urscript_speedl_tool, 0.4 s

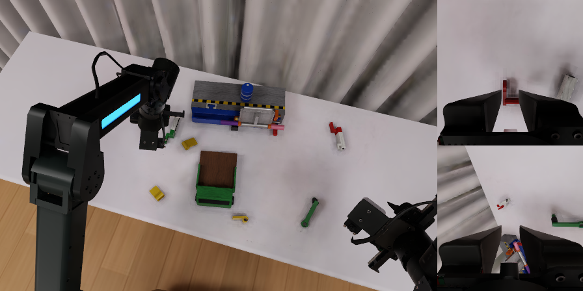R 332 567 101, 16 72 68, -47 66 -59, 23. L -193 716 381, -29 94 17, 96 29 3, 22. Camera 763, 0 92 39, 100 0 0

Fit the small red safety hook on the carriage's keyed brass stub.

speedl(in_tool([0.000, -0.001, 0.000, 0.00, 0.00, 0.00]), a=5) # right
rq_move(183) # right
speedl(in_tool([0.002, 0.001, -0.004, 0.01, 0.00, 0.00]), a=5) # left
rq_move(189) # left
